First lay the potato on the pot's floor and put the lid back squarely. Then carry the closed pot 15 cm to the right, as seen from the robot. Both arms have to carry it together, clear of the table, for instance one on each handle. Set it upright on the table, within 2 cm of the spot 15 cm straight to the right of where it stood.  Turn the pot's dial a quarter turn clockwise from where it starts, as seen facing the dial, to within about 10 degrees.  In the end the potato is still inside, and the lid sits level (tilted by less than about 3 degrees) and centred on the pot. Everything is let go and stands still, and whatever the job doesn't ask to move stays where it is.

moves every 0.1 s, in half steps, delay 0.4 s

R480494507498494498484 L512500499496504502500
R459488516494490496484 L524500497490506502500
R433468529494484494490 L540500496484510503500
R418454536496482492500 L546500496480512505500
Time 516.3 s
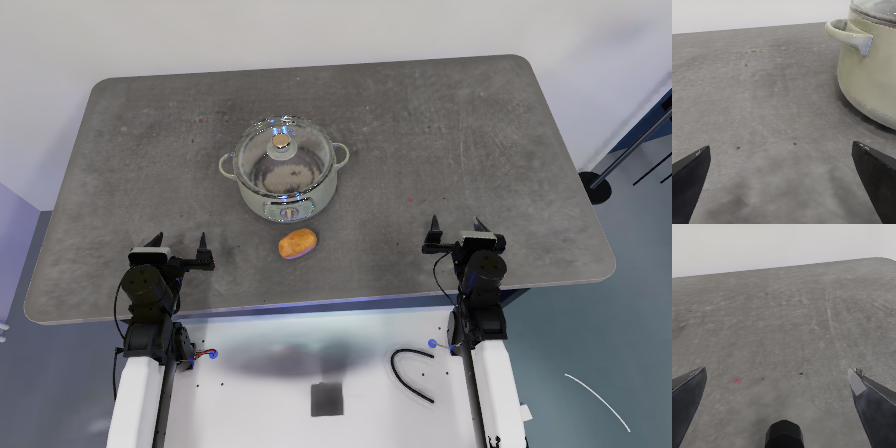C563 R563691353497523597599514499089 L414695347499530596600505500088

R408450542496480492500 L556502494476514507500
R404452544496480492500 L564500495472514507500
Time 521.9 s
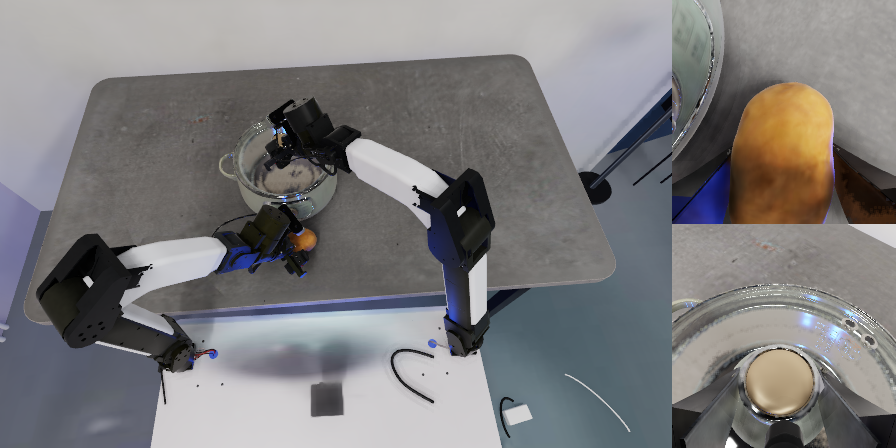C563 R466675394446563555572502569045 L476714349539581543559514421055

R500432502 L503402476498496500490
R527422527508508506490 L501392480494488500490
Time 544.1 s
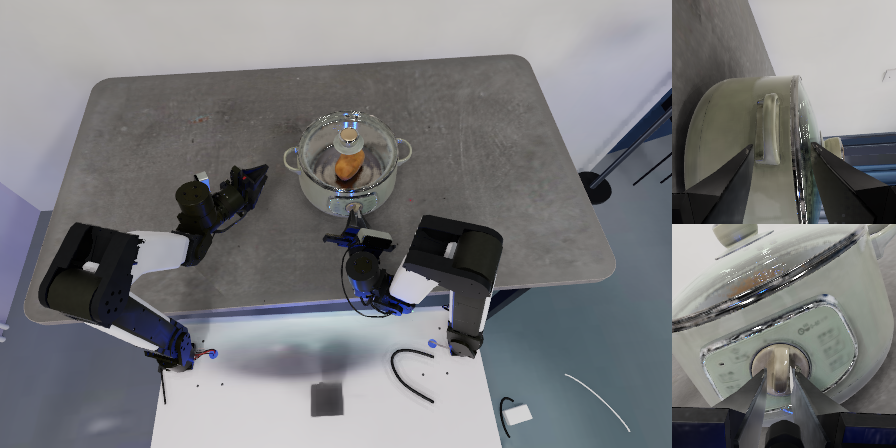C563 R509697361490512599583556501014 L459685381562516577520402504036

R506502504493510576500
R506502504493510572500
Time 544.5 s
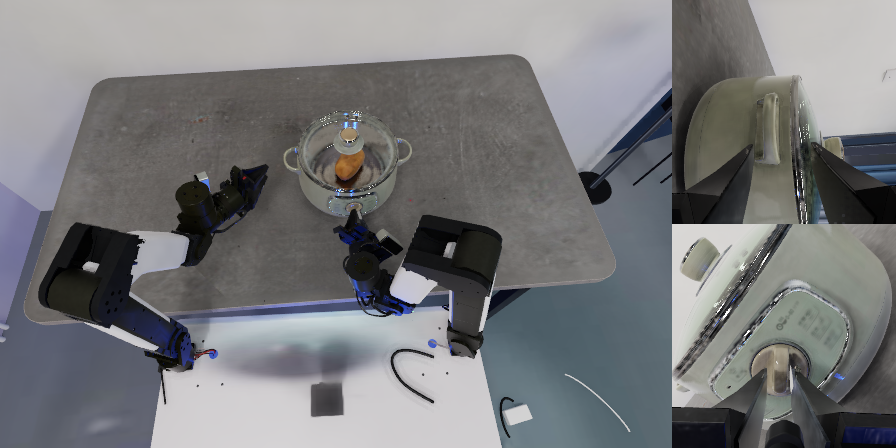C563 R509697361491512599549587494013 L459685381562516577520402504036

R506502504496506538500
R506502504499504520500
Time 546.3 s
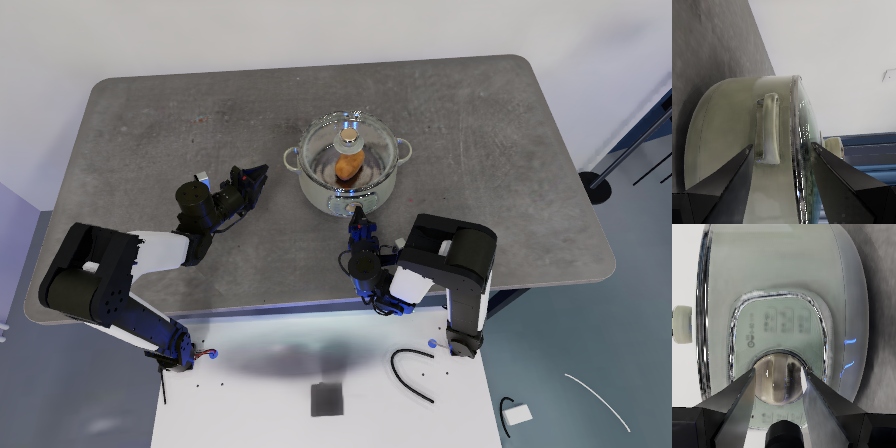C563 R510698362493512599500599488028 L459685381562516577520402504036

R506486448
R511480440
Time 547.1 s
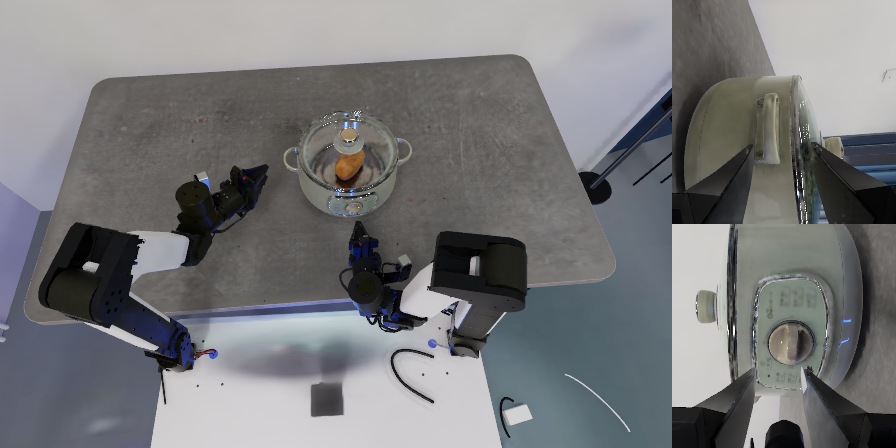C563 R510693349490511599501599489028 L459685381562516577520402504036

hold
hold
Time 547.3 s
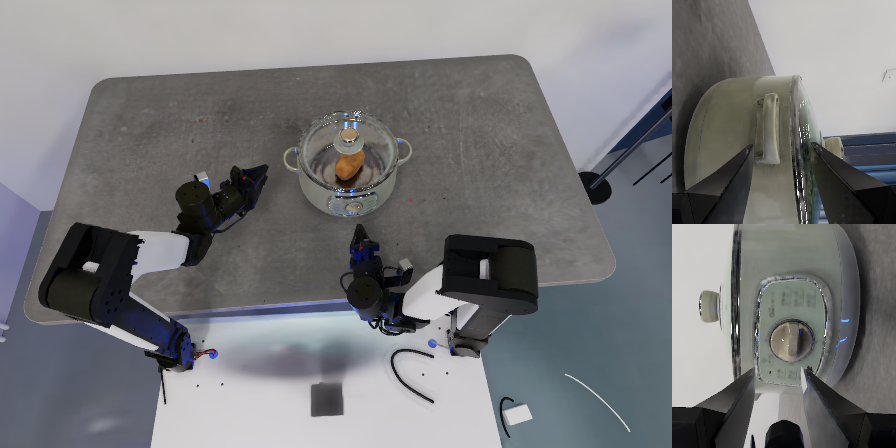C563 R510693348490512599501599488028 L459685381562516577520402504036

hold
hold
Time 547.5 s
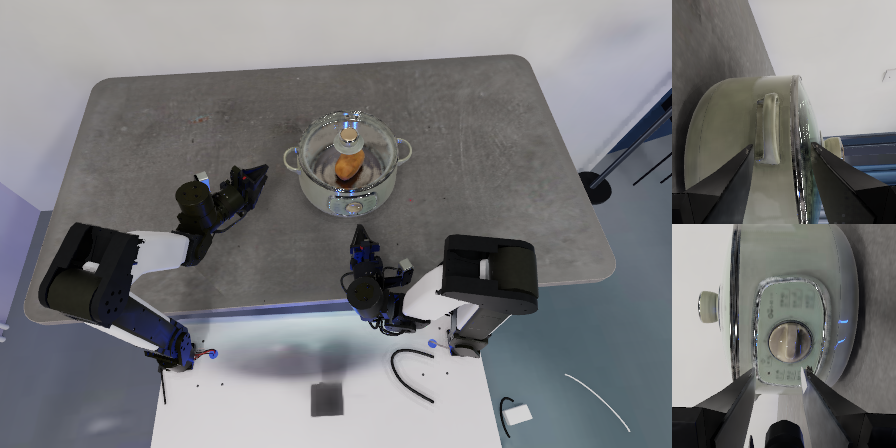C563 R511693348491512599501599488028 L459685381562516577520402504036

hold
hold
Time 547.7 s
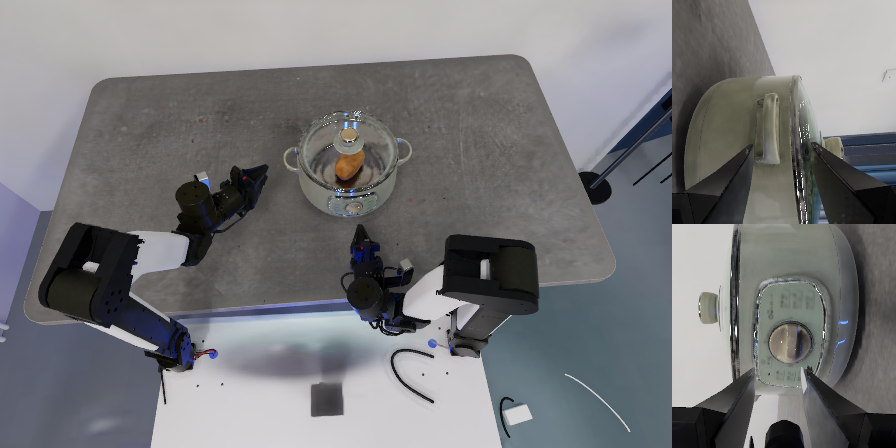C563 R511693348491512599501599488028 L459685381562516577520402504036

hold
hold
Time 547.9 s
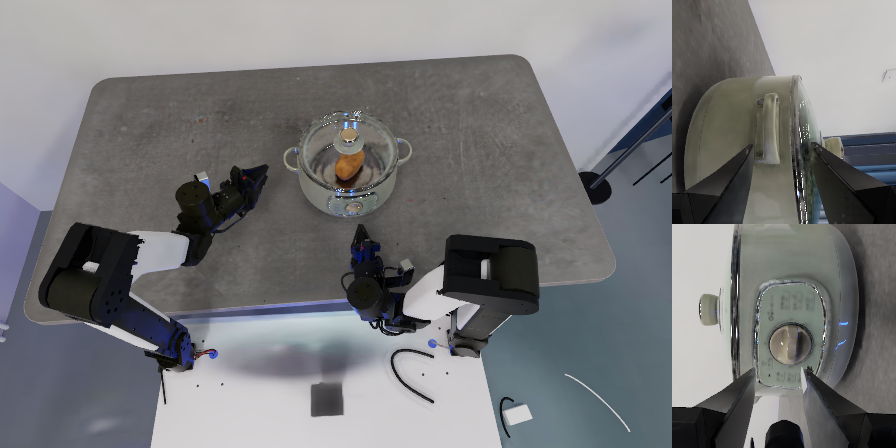C563 R511693348491512599501599488028 L459685381562516577520402504036

hold
hold
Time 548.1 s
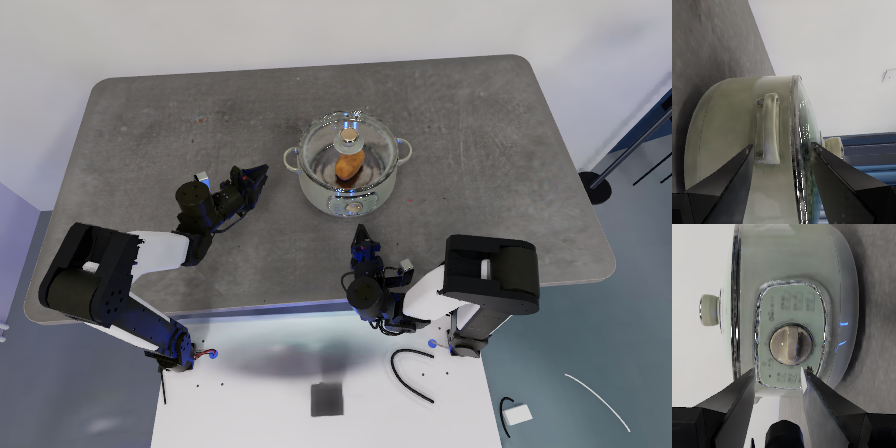C563 R511693348492512599501599489028 L459685381562516577520402504036

hold
hold
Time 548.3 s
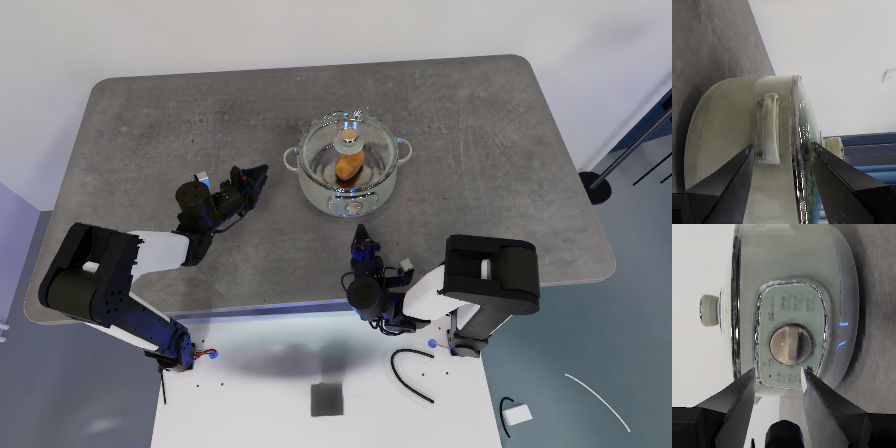C563 R511693348492511599501599489028 L459685381562516577520402504036

hold
hold
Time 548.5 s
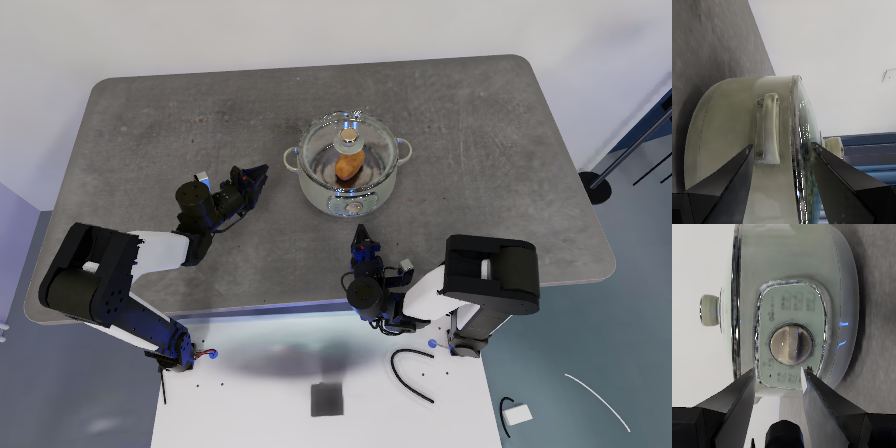C563 R511693348492511599501599489028 L459685381562516577520402504036

hold
hold
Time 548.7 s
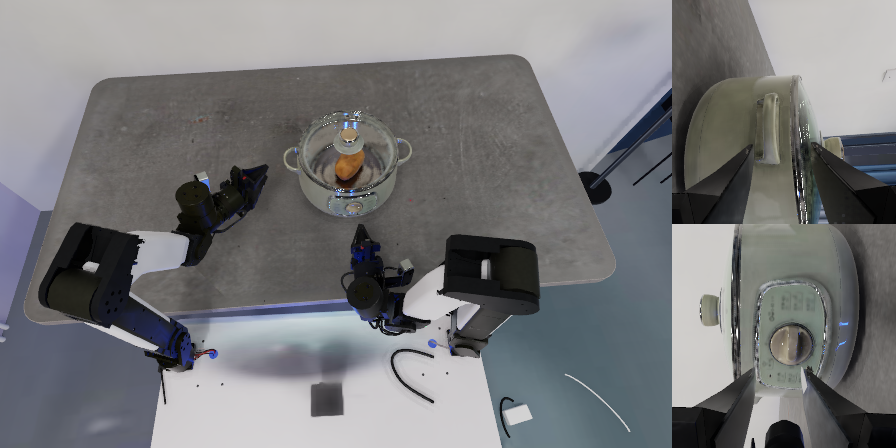C563 R511693348492511599501599489028 L459685381562516577520402504036

done
